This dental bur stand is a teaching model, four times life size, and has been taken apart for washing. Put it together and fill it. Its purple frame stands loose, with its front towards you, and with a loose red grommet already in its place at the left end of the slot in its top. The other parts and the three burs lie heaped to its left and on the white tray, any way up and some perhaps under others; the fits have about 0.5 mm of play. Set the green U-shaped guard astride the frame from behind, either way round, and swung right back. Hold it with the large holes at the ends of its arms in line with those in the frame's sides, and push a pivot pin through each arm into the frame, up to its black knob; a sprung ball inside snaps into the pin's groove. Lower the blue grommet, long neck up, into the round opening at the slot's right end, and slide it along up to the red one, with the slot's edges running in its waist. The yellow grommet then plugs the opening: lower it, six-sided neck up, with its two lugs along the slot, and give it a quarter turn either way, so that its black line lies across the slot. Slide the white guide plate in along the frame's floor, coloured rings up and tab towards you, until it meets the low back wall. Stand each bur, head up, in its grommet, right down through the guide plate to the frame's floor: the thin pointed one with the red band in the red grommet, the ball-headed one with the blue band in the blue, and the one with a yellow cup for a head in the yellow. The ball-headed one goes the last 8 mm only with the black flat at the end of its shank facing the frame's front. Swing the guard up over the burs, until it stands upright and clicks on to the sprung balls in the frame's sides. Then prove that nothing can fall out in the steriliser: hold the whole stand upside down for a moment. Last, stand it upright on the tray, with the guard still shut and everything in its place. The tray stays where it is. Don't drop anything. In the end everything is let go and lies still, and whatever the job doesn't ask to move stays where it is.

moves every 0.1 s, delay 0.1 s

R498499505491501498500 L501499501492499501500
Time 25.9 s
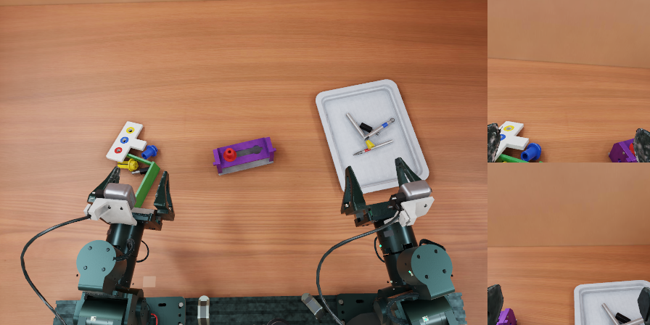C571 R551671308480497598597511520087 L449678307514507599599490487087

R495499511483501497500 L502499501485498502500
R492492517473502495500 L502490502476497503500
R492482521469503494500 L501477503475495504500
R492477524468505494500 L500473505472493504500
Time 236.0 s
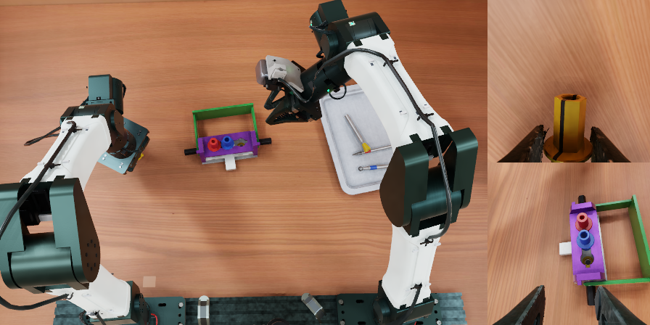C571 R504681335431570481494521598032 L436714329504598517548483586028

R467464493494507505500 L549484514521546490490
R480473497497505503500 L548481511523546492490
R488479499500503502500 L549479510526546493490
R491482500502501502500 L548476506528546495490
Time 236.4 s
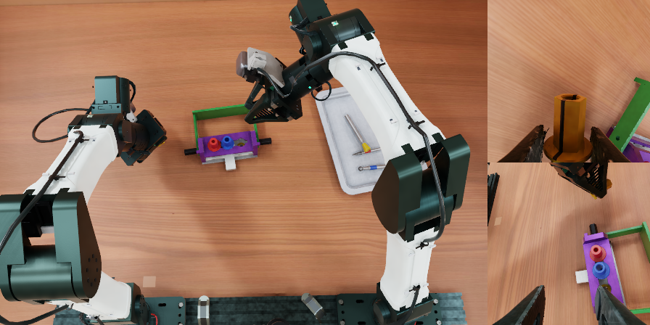C571 R497674332428566479500530595032 L449710336524591534576461552028

R492484500503500502500 L547474503528545496490
R492484500504500502500 L546472499529544497490
R493485500504499502500 L546471497531543497490
R494488499503499502500 L545469493533543498490
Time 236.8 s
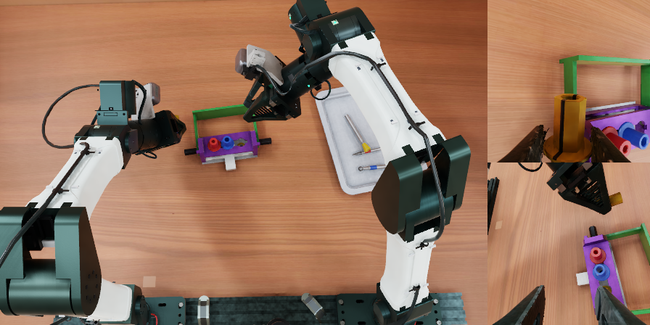C571 R496673332428566479501531595032 L461703339543578545587450503028

R496491500503499502500 L544469490534542499490
R498496499 L542468487535541499490
L541467484536540500490
L539467480537538500490
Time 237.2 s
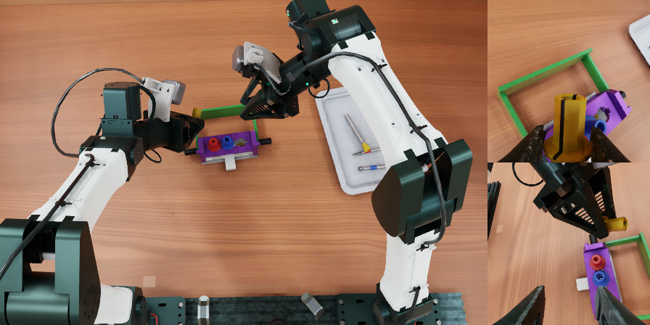C571 R495670332427565480500528596032 L472695339562561549578458454028

L538467477538537500490
L533470476534533500490
L529474476531529499490
L523479479525523499490
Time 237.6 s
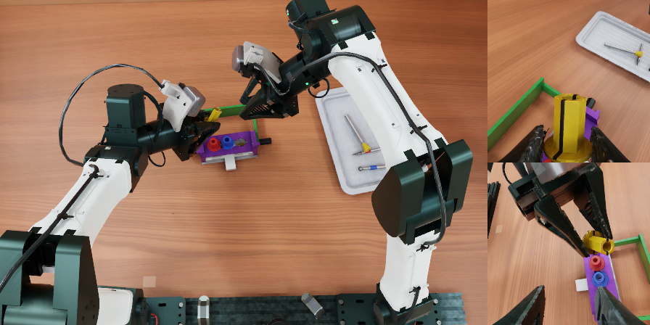C571 R494670332427565481499528596032 L482686335577545545557483420028

L519484481519518499490
L514488485512513499490
L510491488507509499490
L507493491504506499490
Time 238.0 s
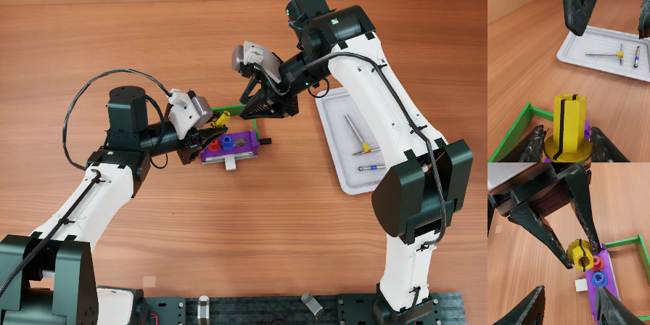C571 R494670332426565481499528596032 L486682332583538541545497411028

L507494492503505499490
L506494492502504498490
L506494492502504498490
L505496493501503499490
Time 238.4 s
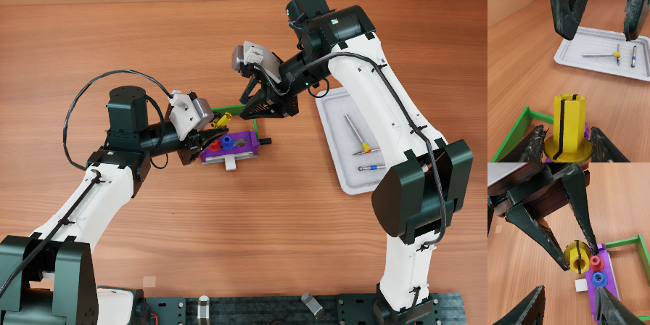C571 R494670332426565481499528596032 L486681331584537539542500409028

L503498496
L502500498
hold
hold
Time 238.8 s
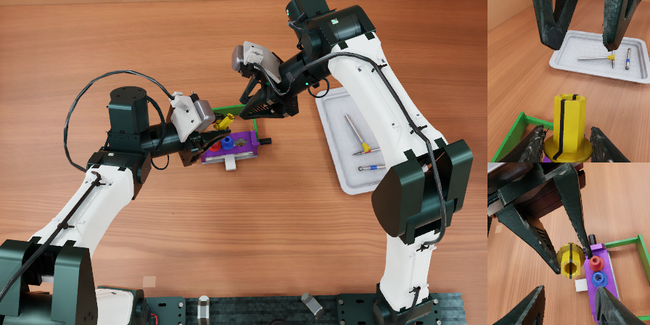C571 R494670332426565481499528596032 L487680330585536538540500409028

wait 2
R496505498500500501500
R492510497501499502500
R490512495
R490511495
R494507497
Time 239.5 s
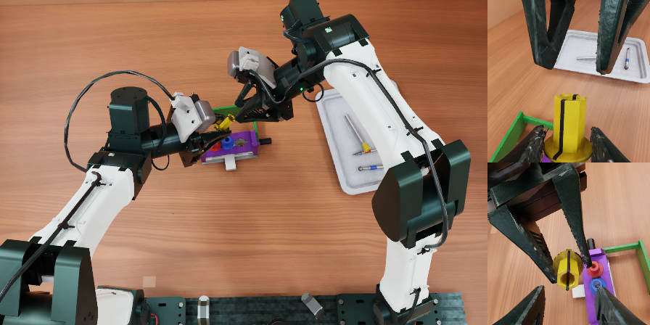C571 R492673332425564481497525597032 L488680330585536538540500408028

R495505498
R496505499
R495506498
R494506498
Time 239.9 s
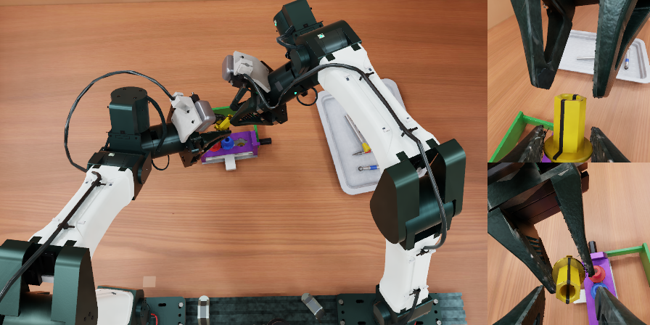C571 R490675331425564481497525597032 L488680330585536538540500408028

R494506498
R494506498
R497505499
R500503499
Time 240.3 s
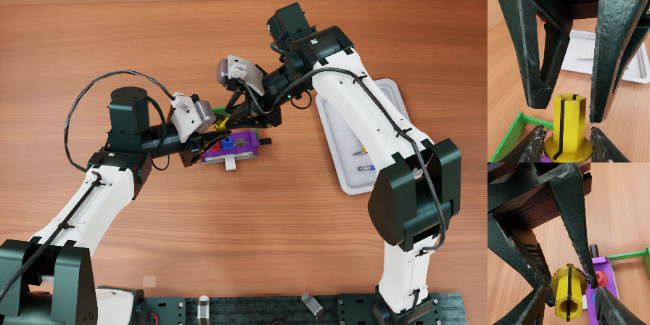C571 R487676330425563481497526597032 L488680330585536538540500408028

R501502500
R501502501
R501501501
R501501501
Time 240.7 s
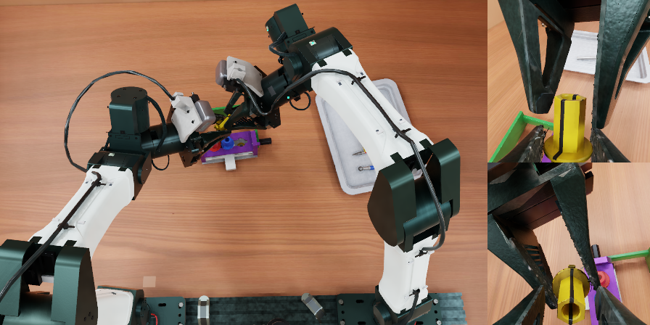C571 R487677330425563481497526596032 L488681330585536538540500408028

R501501501
R501501501
hold
hold
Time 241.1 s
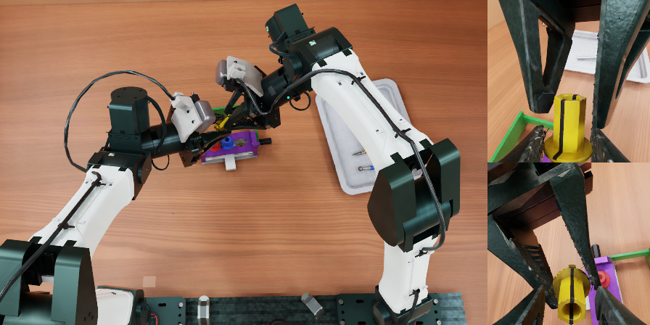C571 R487677330425564481498527596032 L487681330585536538540500409028

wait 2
R501501501500500500468
R501501501500500500468
R500500500500500501486
R501500500500500501486
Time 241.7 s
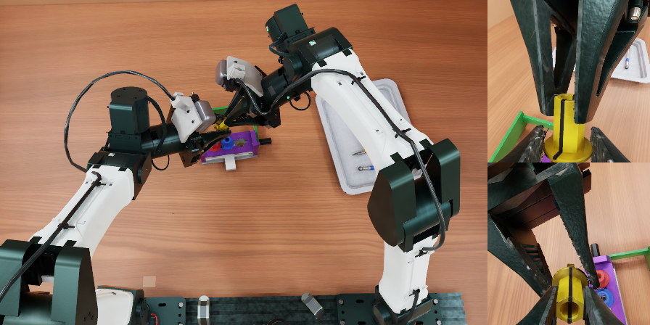C571 R487677330425564481498527596015 L487681330585536538540500409028

R501501500500500501486
hold
hold
hold
hold
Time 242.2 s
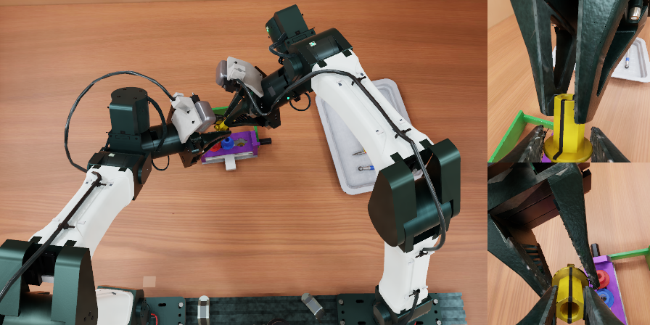C571 R487677330425564481498527596015 L487681330585536538540500408028

L500499500500500499518
L500499500500500499518
L500499500500500499515
R499498500
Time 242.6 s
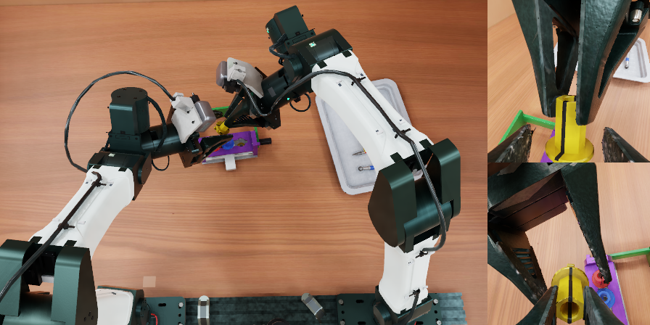C571 R487677330425564481498527596015 L487681330585536538540500409045

R499498500
hold
hold
hold
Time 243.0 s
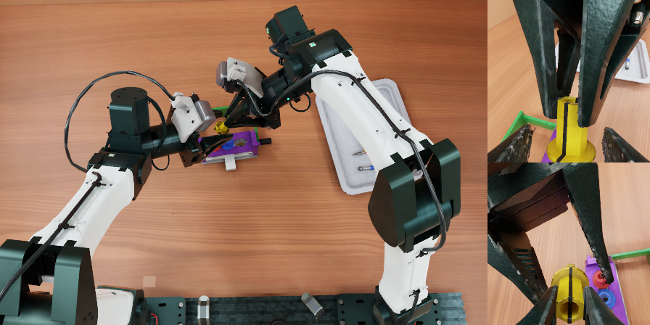C571 R487677330425563480498527596015 L487681330585536538541500409045

L495499498
L489497497499499501500
L486495494
L483492494
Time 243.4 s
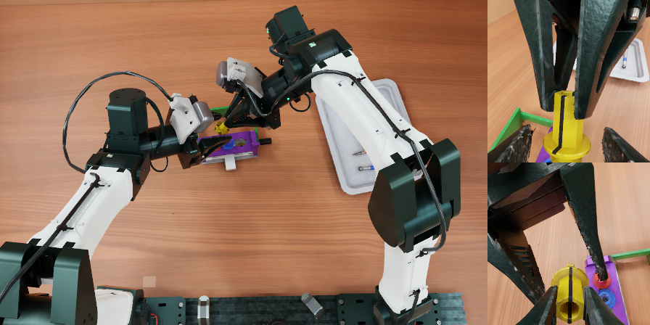C571 R487677330425563480498527596015 L486681329585537537541497409045

L477487492504501501500
L471485489504501501500
R501512504502498491490 L469487495502495504500
R502524507504496483490 L472488504501489507500
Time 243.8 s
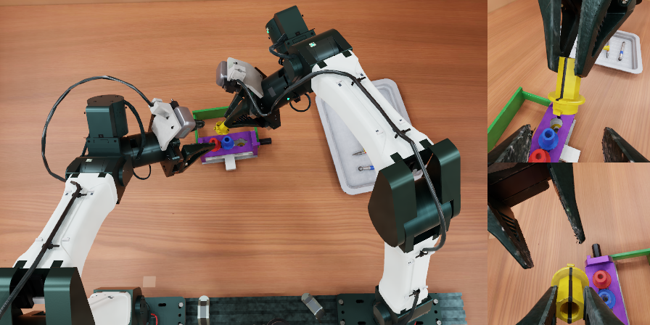C571 R487677330425564480498527596015 L478680324584539538544492411045

R508542515507493472490 L465492509495480510500
R512565518508490462490 L454497511489471513500
R518572518508487459490 L444498509486464515500
R523566517509486460490 L440497507485460516500
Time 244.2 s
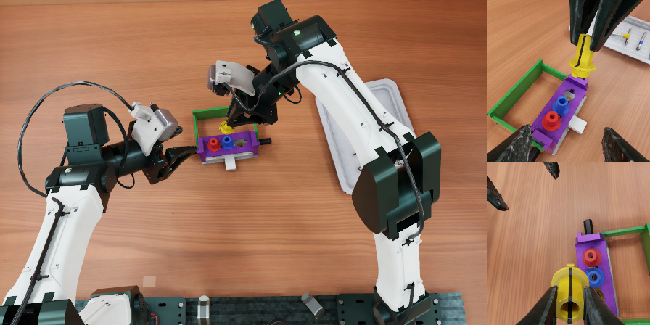C571 R489684332444580480497523597015 L468680323572550548561487422045

R523554515509486465490 L436497500485458516500
R522547512508487470490 L433497495485457516500
R513542507506490478490 L433495489487457515500
R506539503504494485490 L434493485488458515500
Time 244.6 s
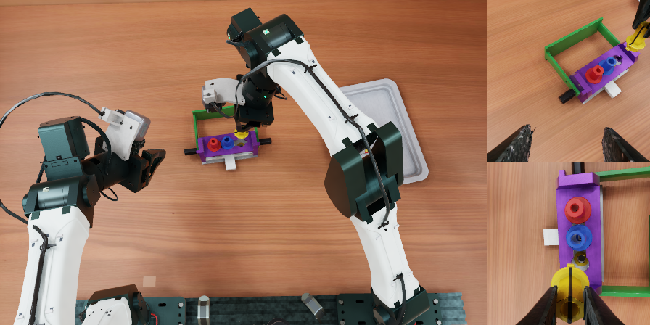C571 R494696335473595482491517598015 L451682319542570558588485454045

R503531501501496490490 L440491483490461514500
R505527498498498492490 L446490482492465513500
R506524497497499493490 L456489486495472511500
R505524497497499493490 L464489489497478510500
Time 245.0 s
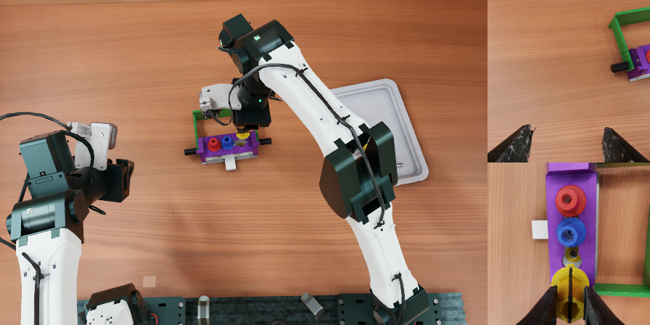C571 R494699336479597485489513599015 L435683310510581557599493493045

R505524496496499493490 L475488495499485508500
R505523497497499493490 L483489499500491506500
R504521497497499494490 L488489502500494504500
R503514497498499496490 L490489502501496503500
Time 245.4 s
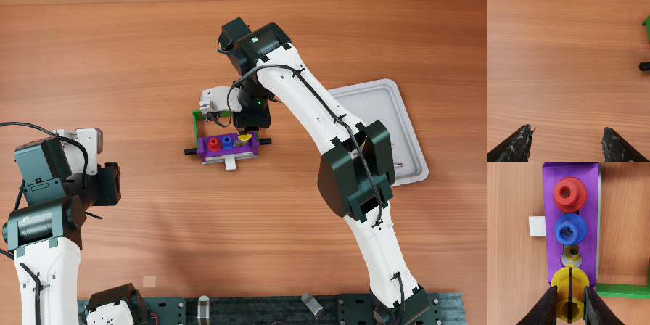C571 R494703336482597484489514598015 L431683309501583556600497502045

R501506498 L491489503501497503500
R502503500 L491489503501497503500
R502501501 L494492503501498503500
R502501501 L496497501
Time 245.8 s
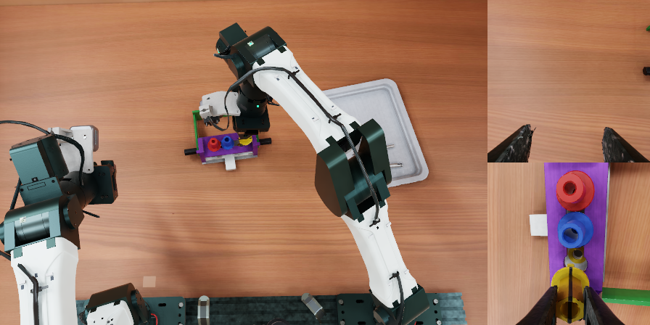C571 R495705335484597482489516598015 L429681309498582557600499505045

R502501501 L498500500
R501501501
hold
hold
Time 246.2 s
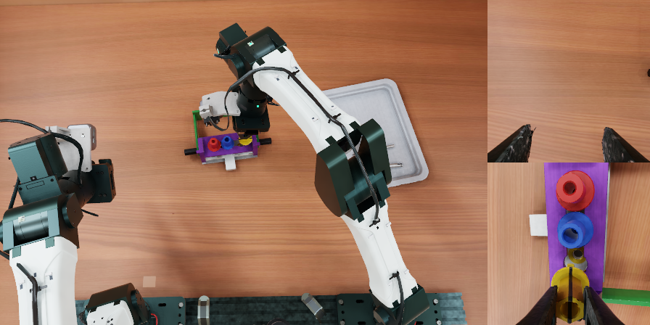C571 R495705335485597482489516598015 L428680309497582557600500506045

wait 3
R498500499500499498490
R495500499500498495490
R492500500501497494490
R493497501502498496490
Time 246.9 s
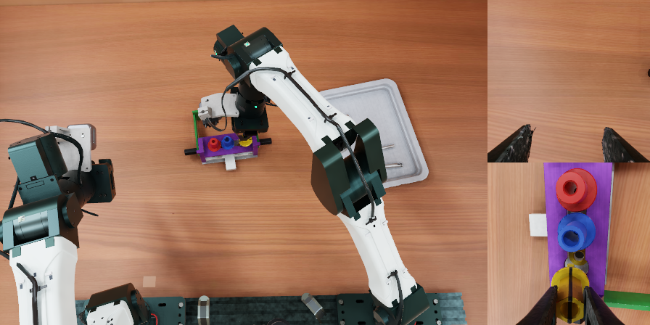C571 R494706335488597481488518598015 L428680309497582557600500506045

R494496501
R495496501
R495496501
R495496501
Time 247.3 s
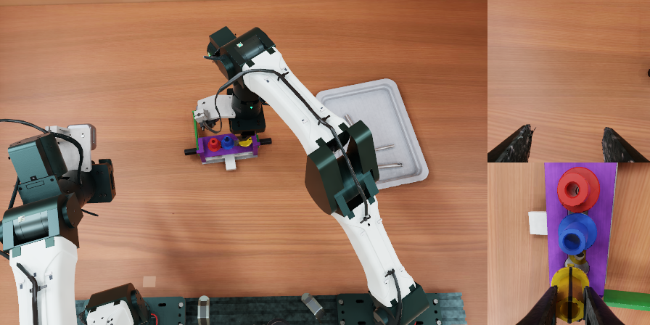C571 R494706335492598482487517598015 L428680309497582557600500506045

R495496501
R496496501
R496497500
R497497499
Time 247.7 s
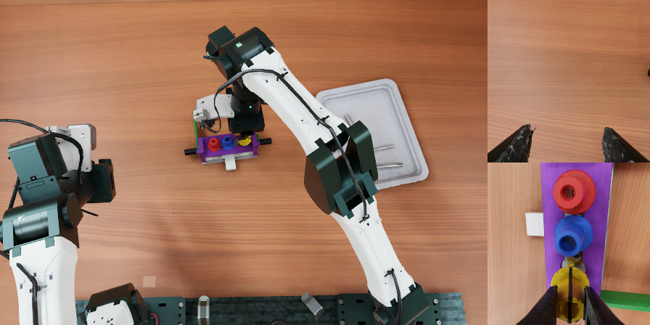C571 R494706335492598483486516598015 L428680309497582557600500506045

R498497499
R498497499
R499498499
hold
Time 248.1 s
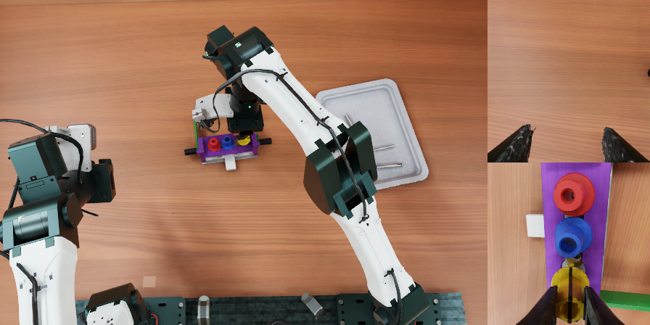C571 R493706335492598483487516598015 L428680309497582557600500506045

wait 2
R498499498
R497499498500499500490
R497499498
R498499499
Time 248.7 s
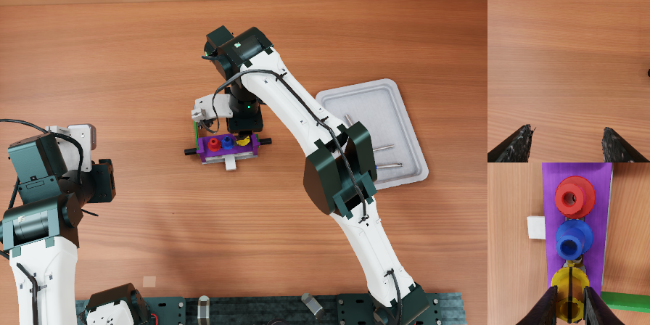C571 R492706335492598483486516598015 L428680309497582557600500506045

hold
hold
hold
hold
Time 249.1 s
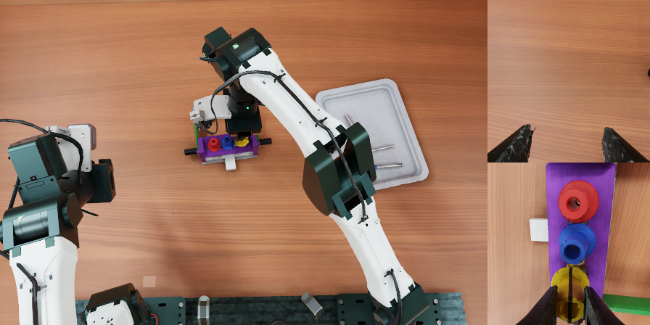C571 R492706334492598483486516598015 L428680309497582557600500506045

hold
hold
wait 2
R502501502
R504501503500501500490
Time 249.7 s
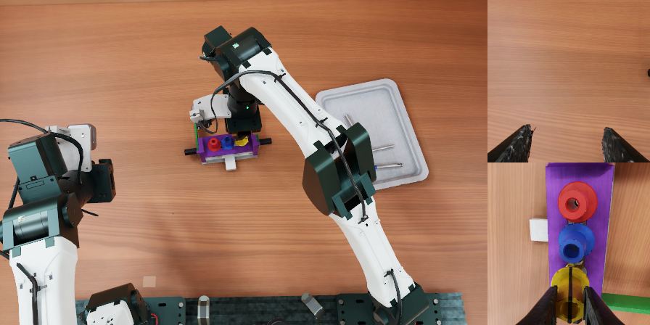C571 R492705335492598483486516598015 L428680309497582557600500506045

R504501503
R503501502
R502501501
R502502501
R503501501
R503501501
R502501500
R502501500
R502501500
R502501500
R502501500
R502501500
hold
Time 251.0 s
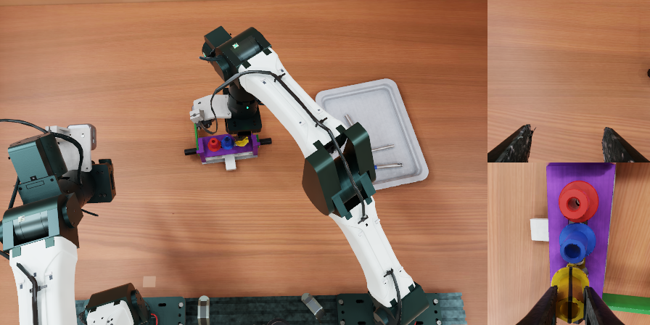C571 R492705334492598482486516598015 L428680309497582557600500506045

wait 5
R499501500
R497502499
R497502500
R496502501
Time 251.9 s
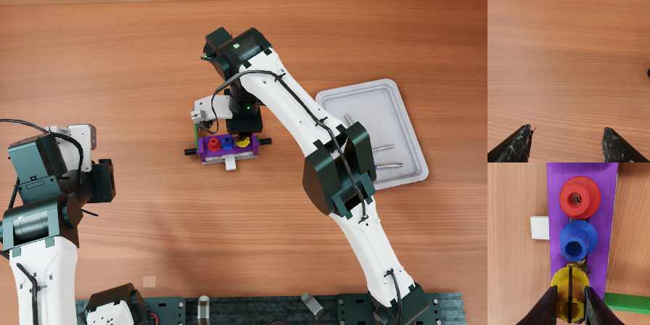C571 R493706334492598482486517598015 L428680309497582557600500506045

R496503501
R496503501
R497504501
R497504500
R497505500
R497504500
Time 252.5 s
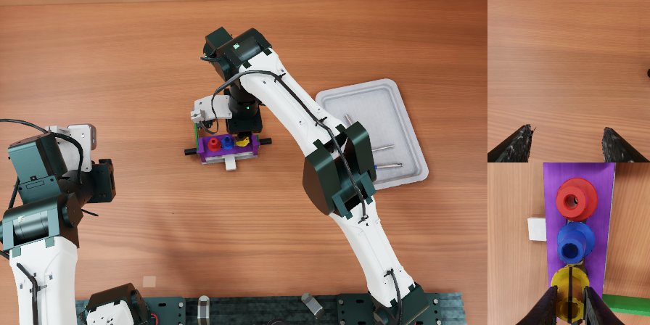C571 R493706334492598482486517598015 L428680309497582557600500506045

R496503501
R496504502
R496504502
R495504503
R495503503
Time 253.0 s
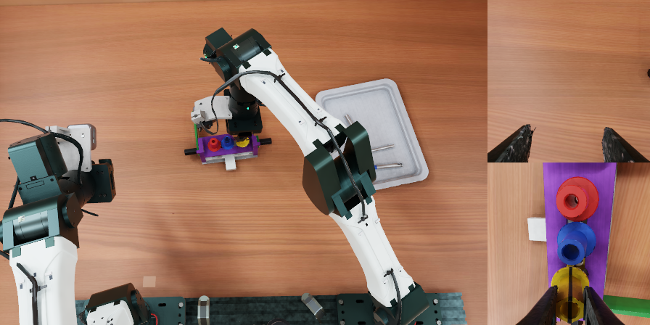C571 R493707334492598482486517598015 L428680309497582557600500506045

R494503504
R494504504
R495505503
R496504502
R497504502
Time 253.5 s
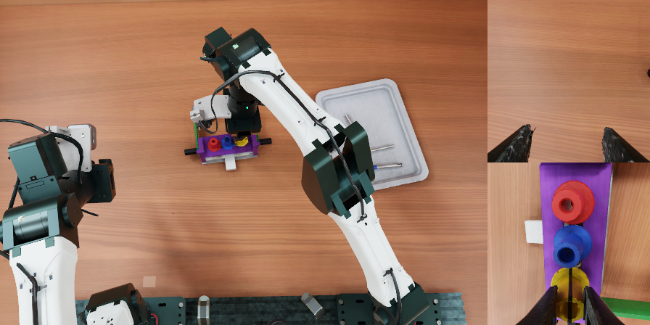C571 R492707335491598482486516598015 L428680309497582557600500506045

R497504501
R497504502
R497504502
R498503501
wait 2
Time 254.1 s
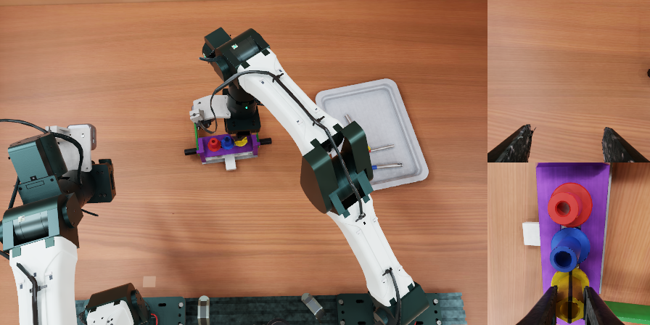C571 R492708335491598482486517598015 L428680309497582557600500506045

R501502501504500502490
R502503501508500504490
R504504499509500505490
R505505498509501505490
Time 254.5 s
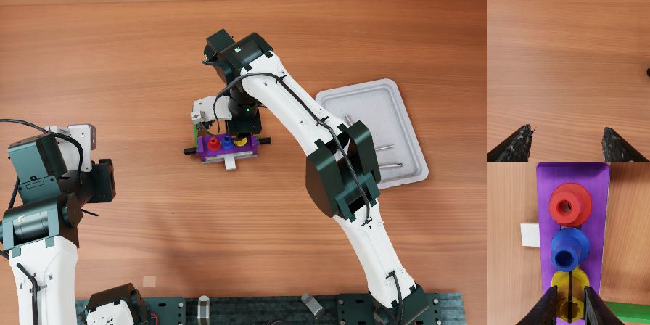C571 R491708336488598487486511598015 L428680309497582557600500506045

R506504496508501504490
R506504495507501503490
R506503495504500501490
R506503496
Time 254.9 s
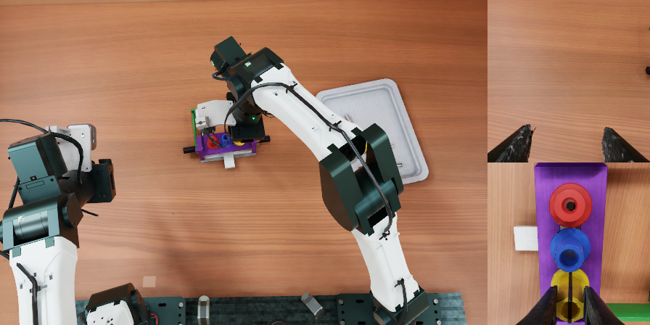C571 R491709336481598496486501599015 L428680309497582557600500506045

R505503496
R505503496
R504503495500509499490
R503503495500518500490
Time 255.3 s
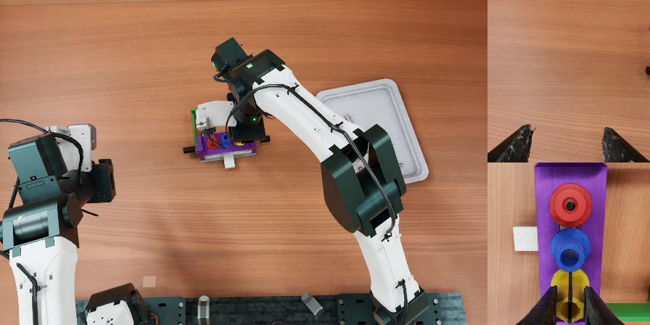C571 R491709336480598497487500599015 L428680309497582557600500506045

R504502496500531500490
R505502497499540499490
R505502497498547498490
R506502498498550498490
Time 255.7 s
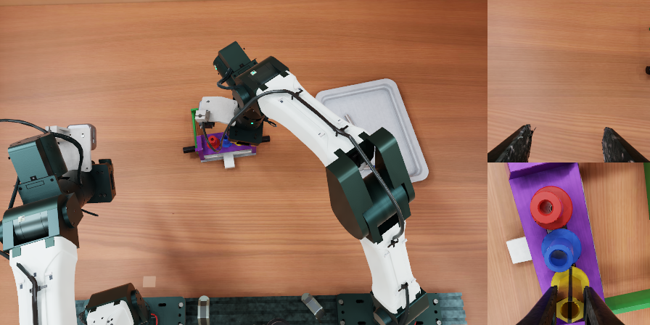C571 R491709336479598503515500599015 L428680309497582557600500506045

R506502497499552499490
R506502497499552499490
R506502497499553499490
R506502496498553500490
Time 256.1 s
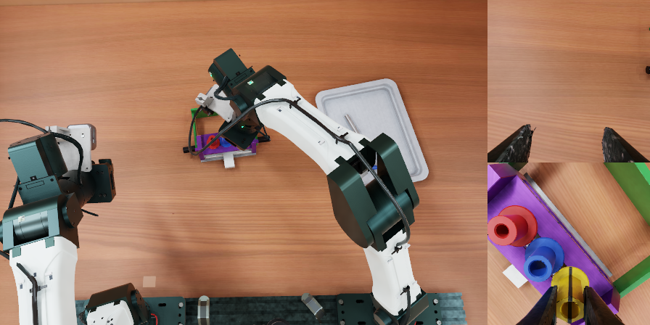C571 R491709336483598511559501581015 L428680309497582557600500506045

R507503495498553500490
R507504495498552500490
R507503494499547500490
R506503495499541500490
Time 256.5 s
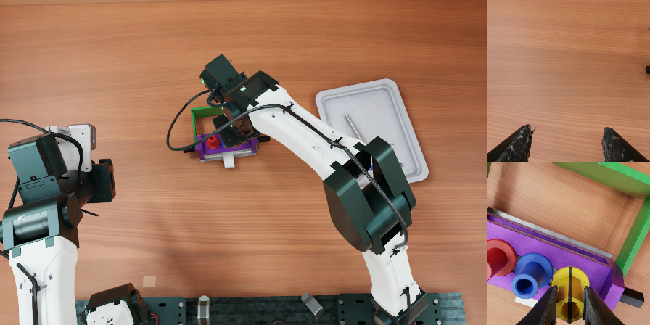C571 R492709337491598517590501543015 L428680309497582557600500506045

R506503494499528499490
R504503495499517499490
R503503496499509499490
R503503496499505499490
